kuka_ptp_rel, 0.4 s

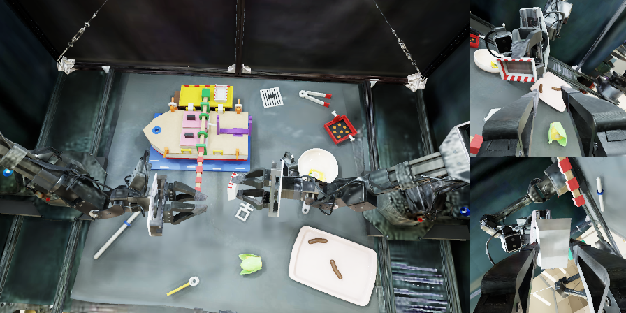R joints 8 0 53 20 -48 109, -18 -14 187, 11 98 -14, -53 -6 -85, 35. L joints -26 -7 57 -42 -55 -4, -66 60 214, 11 -99 -6, -86 -12 50, 25. Camera -208 -18 899, 35 2 -94, 6 -100 0

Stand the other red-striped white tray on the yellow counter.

R: PTP_REL {A1 1.87, A2 1.05, A3 -0.41, A4 1.63, A5 -3.02, A6 -1.21}
R: GRIP(24.5)
L: PTP_REL {A1 -0.17, A2 -0.23, A3 -0.02, A4 -0.32, A5 0.12, A6 0.31}
L: GRIP(23.7)
